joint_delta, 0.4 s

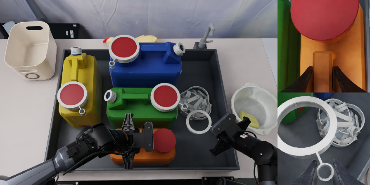R joints -16 49 -29 29 52 -74, 200 -270 177, 54 22 -81, 62 -76 20, 18. L joints -58 78 -60 -6 51 38, 159 11 208, 18 -41 -89, -98 2 -21, 24. Camera 2 23 920, 42 -2 -91, -2 -100 1

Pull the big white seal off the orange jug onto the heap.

R483681525608342351482 L500500500500500500476
